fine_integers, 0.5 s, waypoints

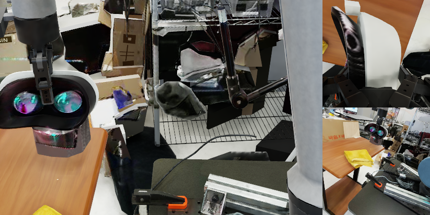R 544 -222 165, 0 0 -100, 28 -96 0, 76. Camera 271 454 548, 6 -85 -52, -100 -7 0
54407,-22200,16517,31065,4495,-71,7565

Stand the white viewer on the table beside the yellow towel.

57033,-22053,14405,31097,4442,-64,3526
